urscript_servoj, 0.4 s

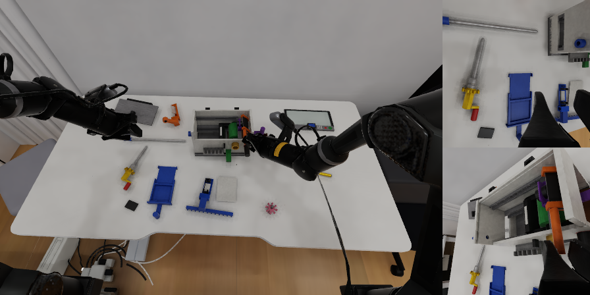R joints 22 125 -47 -24 -44 61, 405 -76 133, 63 56 -54, 2 -71 -71, 19. L joints 7 102 -58 -41 40 30, 372 254 202, 27 -37 -89, 0 -92 39, 35. Camera 22 -2 684, 54 2 -84, 3 -100 0
servoj([0.3870, 2.1818, -0.8252, -0.4178, -0.7661, 1.0660]) # right
rq_move(205) # right
servoj([0.1234, 1.7840, -1.0098, -0.7138, 0.6913, 0.5300]) # left
rq_move(166) # left

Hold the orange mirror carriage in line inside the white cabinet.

servoj([0.3900, 1.9885, -0.7018, -0.2931, -0.6265, 0.8599]) # right
rq_move(208) # right
servoj([0.1255, 1.9657, -1.1726, -0.7773, 0.7106, 0.8685]) # left
rq_move(164) # left
